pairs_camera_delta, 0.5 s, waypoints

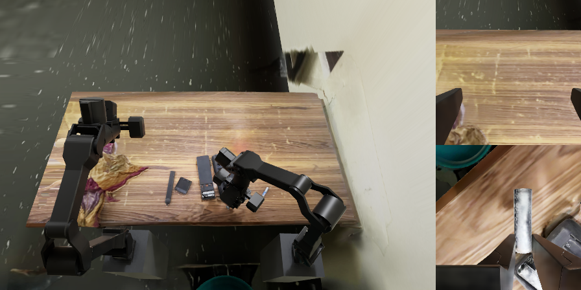R 61 197 943, -13 62 77, -78 -55 31, 11. L -314 -76 831, 0 -34 94, 100 0 0, 86. Camera 972, 1 -50 -86

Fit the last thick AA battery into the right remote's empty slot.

R: position x=-1 y=-66 z=+39 rotation rx=+10.5 ry=-20.5 rz=-41.8 grip=-11 | L: rotation rx=+0.1 ry=+0.0 rz=+0.0
